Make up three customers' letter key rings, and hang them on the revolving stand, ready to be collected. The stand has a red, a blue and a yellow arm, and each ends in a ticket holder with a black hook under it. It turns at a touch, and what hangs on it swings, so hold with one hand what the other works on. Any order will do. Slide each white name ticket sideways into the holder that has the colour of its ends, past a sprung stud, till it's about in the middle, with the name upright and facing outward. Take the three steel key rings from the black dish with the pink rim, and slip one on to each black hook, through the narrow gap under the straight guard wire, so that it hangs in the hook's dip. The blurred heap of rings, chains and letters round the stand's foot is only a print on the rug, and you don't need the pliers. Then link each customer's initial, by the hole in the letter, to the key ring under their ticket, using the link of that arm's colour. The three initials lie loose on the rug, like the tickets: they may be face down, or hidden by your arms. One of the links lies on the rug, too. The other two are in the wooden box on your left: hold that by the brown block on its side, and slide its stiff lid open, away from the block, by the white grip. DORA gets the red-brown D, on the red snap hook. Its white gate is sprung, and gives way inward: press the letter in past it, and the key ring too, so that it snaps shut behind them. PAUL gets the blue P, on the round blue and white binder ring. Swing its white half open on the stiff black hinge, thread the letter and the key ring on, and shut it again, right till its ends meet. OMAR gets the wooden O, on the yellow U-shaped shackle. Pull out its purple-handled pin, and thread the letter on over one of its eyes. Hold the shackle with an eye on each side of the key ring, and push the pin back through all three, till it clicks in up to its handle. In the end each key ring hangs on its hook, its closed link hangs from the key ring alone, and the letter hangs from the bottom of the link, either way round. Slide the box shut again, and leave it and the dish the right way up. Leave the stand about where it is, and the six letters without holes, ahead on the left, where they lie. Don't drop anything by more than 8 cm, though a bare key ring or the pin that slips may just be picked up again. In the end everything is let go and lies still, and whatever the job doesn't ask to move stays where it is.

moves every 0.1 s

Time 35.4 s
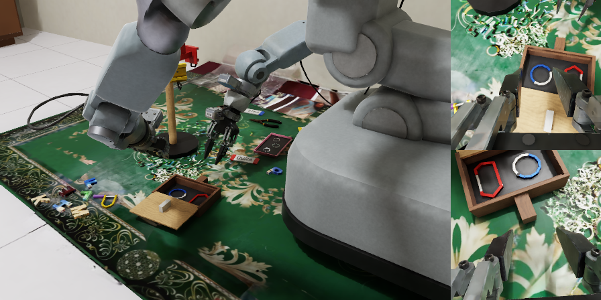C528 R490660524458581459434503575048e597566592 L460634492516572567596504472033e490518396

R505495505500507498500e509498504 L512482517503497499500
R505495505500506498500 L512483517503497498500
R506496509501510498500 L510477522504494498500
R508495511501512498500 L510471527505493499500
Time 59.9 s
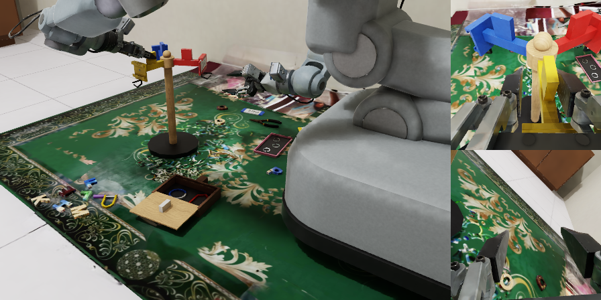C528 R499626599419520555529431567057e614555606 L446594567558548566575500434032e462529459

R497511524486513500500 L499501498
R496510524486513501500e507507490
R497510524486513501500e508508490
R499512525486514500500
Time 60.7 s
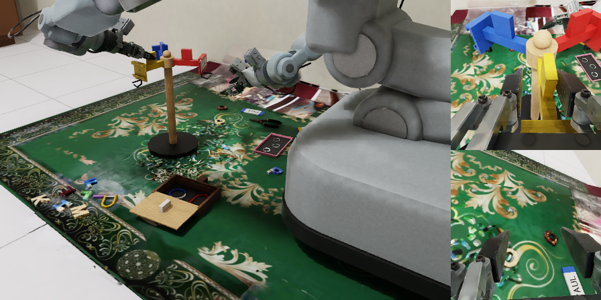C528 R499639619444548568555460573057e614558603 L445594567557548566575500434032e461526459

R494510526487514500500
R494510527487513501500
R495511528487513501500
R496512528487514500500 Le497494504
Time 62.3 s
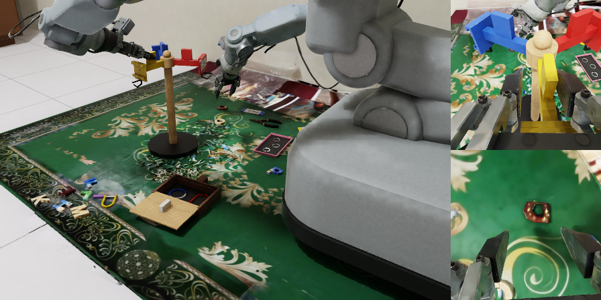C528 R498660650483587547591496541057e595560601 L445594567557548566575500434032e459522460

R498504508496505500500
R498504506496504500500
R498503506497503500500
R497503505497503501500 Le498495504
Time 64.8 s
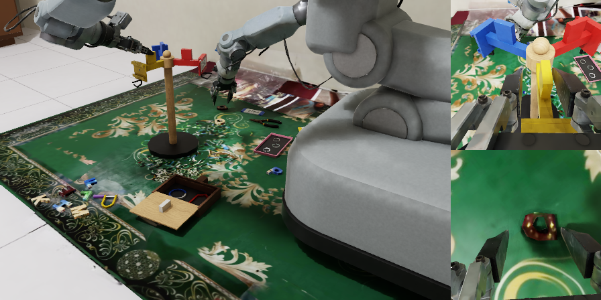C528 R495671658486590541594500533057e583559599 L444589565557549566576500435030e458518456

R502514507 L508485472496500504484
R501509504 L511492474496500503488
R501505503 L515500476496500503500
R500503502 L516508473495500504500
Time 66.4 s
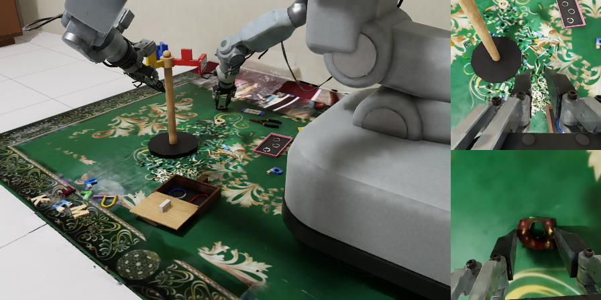C528 R496675659487590541595499532040e578559597 L458608528540575553580499440016e465506422

L513527473494499503500
L510519482496499502500
L510518483496499502500
L509524480495499504500
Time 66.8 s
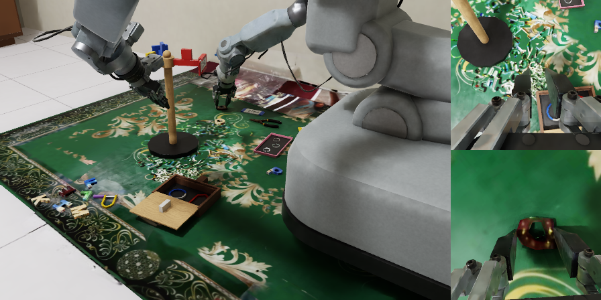C528 R496675659487590541595499532040e578559598 L461616520535580549581499442016e466506418

L512529475493499504500
L510519483495499502500
Re499497504 L510518484496499502500
Re499496504 L509524480495498503500
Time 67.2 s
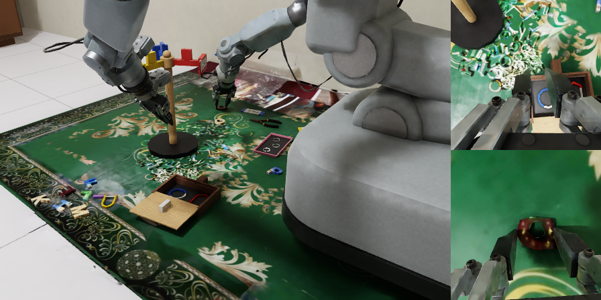C528 R495675659487590541595499532040e578558598 L464625513530585543583499444016e468506416

L513530475494498503500
L510520483496499502500
L509520483496500502500
L508525481495499504500
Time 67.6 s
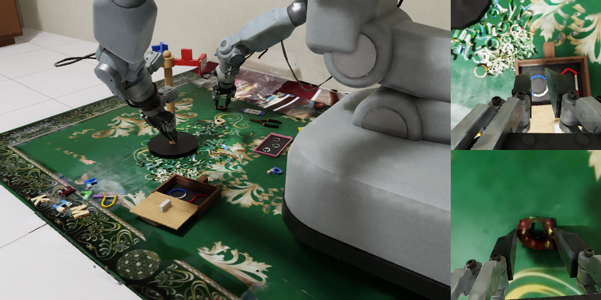C528 R495675659487590541595499532040e578558599 L467635506525589538584500445016e469508415

L512530476494498503500e505509496
L511520484496499502500e504508496
L508519485496499502500
L507524483495499504500
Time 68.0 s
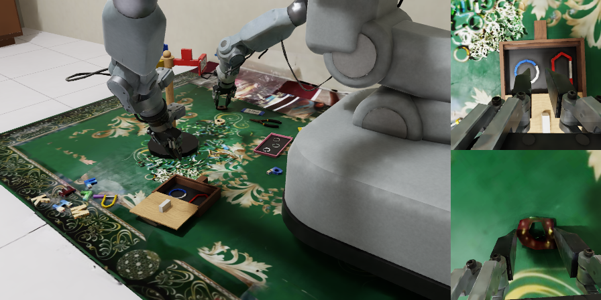C528 R496675659487590541595499532040e578558599 L469644499520592533585500447016e470510414

L510529479494499504500
L510521485496499502500
L508517488497499501500
L505516488497499502500
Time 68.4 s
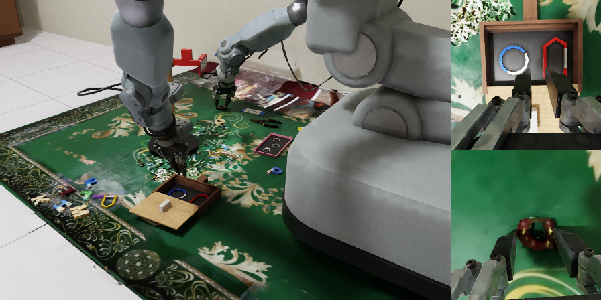C528 R496675659487590541595499532040e578558599 L472652493517595528586500449016e470513415

L505516488496500502500
L505513490497500501500
L503510493498500501500
L502509492498499501500
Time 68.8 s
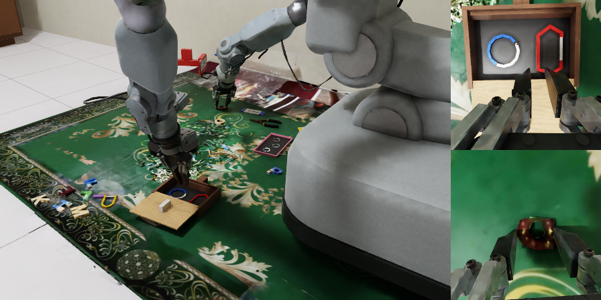C528 R496675659487590541595499532040e578558599 L474657490515596525586500449016e470515416

L502508495
L502507495499500501500
L502507495498500501500
L503507494
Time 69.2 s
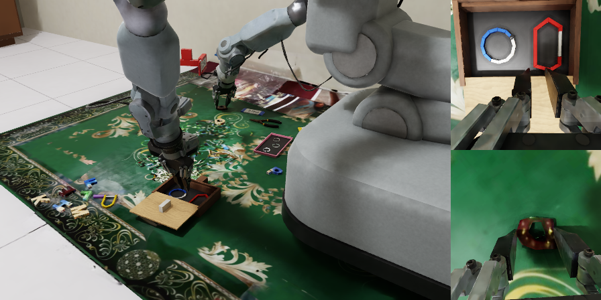C528 R496675659487590541595499532040e578558599 L475660488513596523586500449016e470516417

L502504496
L501502497
hold
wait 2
L501509502
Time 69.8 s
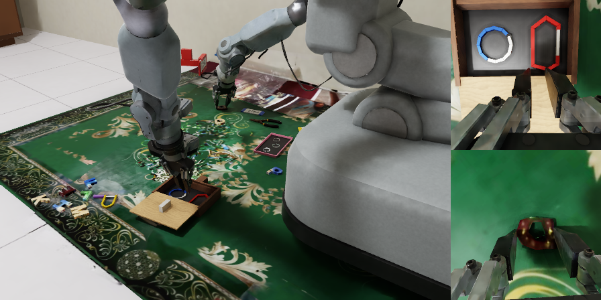C528 R496675659487590541595499532040e578558599 L475661488513596523586500449016e470517417

L501517505
L502513504
L500511502
L500512503
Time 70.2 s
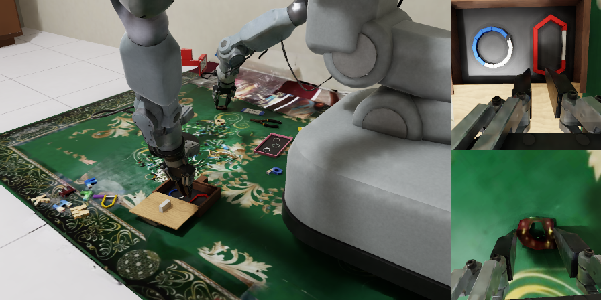C528 R496675659487590541595499532040e578558599 L475666489513596523586500449016e469521421

L502513504500500501500
L501509502
L501507501
L500507501
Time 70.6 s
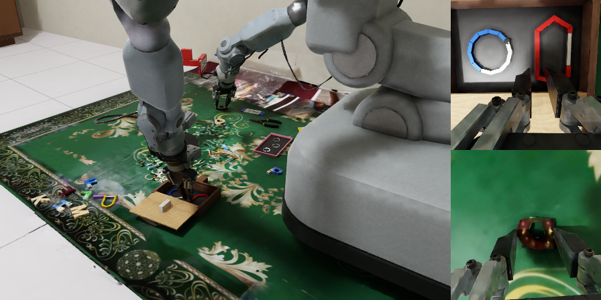C528 R496675659487590541595499532040e578558599 L476670490512597523586501449016e469523423

L501507501
L501507500
L500506500
L500505501
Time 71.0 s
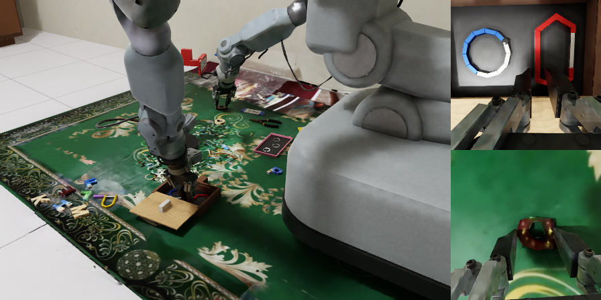C528 R496675659487590541595499532040e578558599 L476672491513597523586501449016e469525424

L500503501500500500484
L500503501500500500484
L498502502500500501492
L496500502
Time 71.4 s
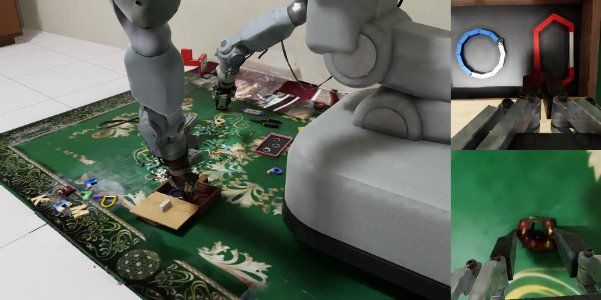C528 R496675659487590541595499532040e578558599 L477673490514597522586499449004e469525424

L497500502
L497500502
L497500502
L497500502
L497500502
L497500502
L497500502
L497500502
L497500502
L497500502
R501488499 L497500502
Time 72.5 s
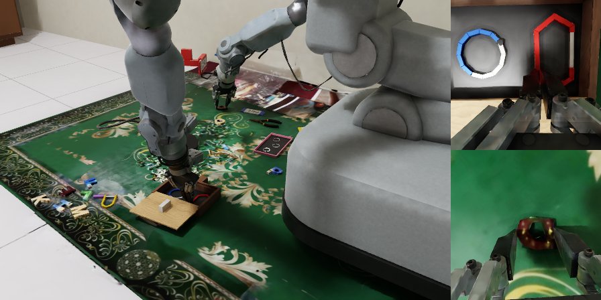C528 R496674659487590541595499532040e580558599 L477673490513597522586500449004e469525424

R502475497 L497500502
R502472484498495502490 L497498503
R501476471495491505490 L496496504
R504483471495491504490 L497495505
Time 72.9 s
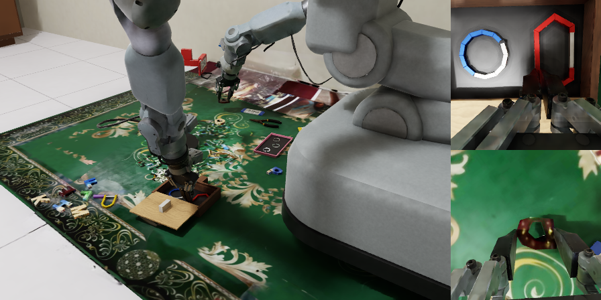C528 R498665653482591537592502538040e593557604 L477672491513597522586500449004e469525424

R504485470495491504490 L498485503
R504486465495490505490 L499475501
R507487464495489505490 L499471502
R508489463494489505490 L503472512504499499497
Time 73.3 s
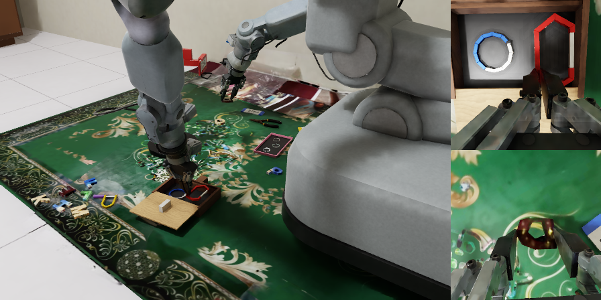C528 R501660641472592528586511550040e606556606 L476664491512597523586501450004e469520420

R507489463494489505490 L506473520506499498497
R508490463495489505490 L507474522507498497497
R508491463495490504490 L509479528510497497497
R509493463494490504490e521486509 L511484532511497496497
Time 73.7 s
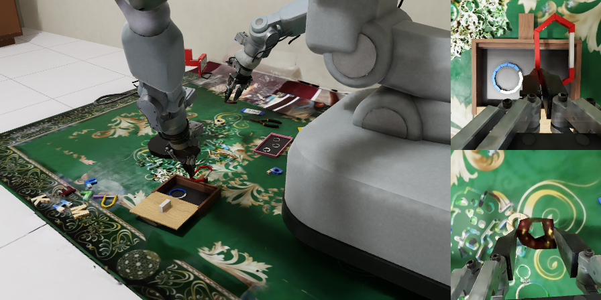C528 R504656627462591516577521560040e617552608 L479655500515593534588503453004e470517417

R508492463494489504490e519484510 L514488534511497495497
R507495477497493502490 L509492523508498497497
R506496475497493503490 L509495522508497498497
R508496469496491504490 L511494529510496497497
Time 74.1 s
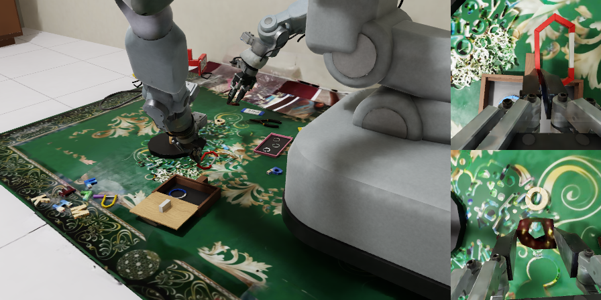C528 R506653616456590506568529567040e623548611 L483652511518586547590505457004e471519417

R511496465495490504490 L514494535511497495497
R507497475496493502490e507489507 L508497522507498497497
R508498475496493502490e506489507 L507499521507497498497e504513502
R507496471496491504490 L510498529509496497497e505517504
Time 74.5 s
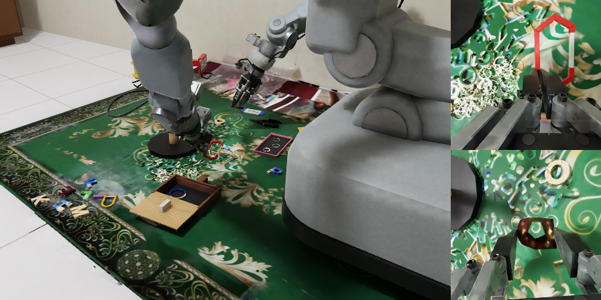C528 R509652605452588496559536573040e627544613 L488650522519579558592506461004e471524420

R509496465495490504490 L514497536511496495497
R508499476497494502490 L508498523508498497497
R508499476497494502490 L507502521507497498497
R508498470495491504490e504492505 L509502528509496497497
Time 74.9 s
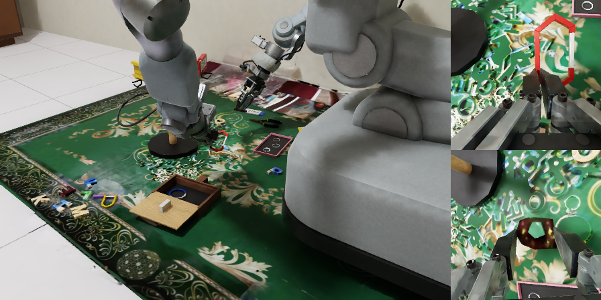C528 R511650596449585488550541576040e630542613 L491650532520571567594506466004e473529422

R510499464494490504490e503491505 L514501535511497495497
R507500478497494502490 L507502521507498497497
R506499477497493503490 L505505521507497498497
R507499471496491504490 L508505528510496497497
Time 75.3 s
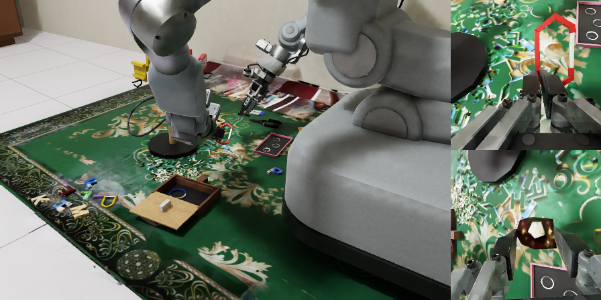C528 R514650584447581476539548578040e631540615 L495650543520561577595506470004e474537428

R512502465495490504490 L514506534511496495497
R508502476497494502490 L507506520506497497497
R508504479497494502490 L504509519506497498497
R507503475496493503490 L505510523508497498497
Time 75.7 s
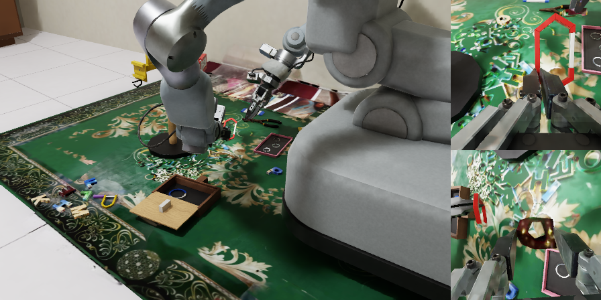C528 R518650572446576465526555579040e632540614 L500652556520547586597504475004e479547435

R509505474496493502490 L509512523508497497497e520528517
R507505479497494502490 L504511517506497497497e519523512
R504504485498496502490 L501508511504497498497
R499505489498498501490e492502502 L499504505
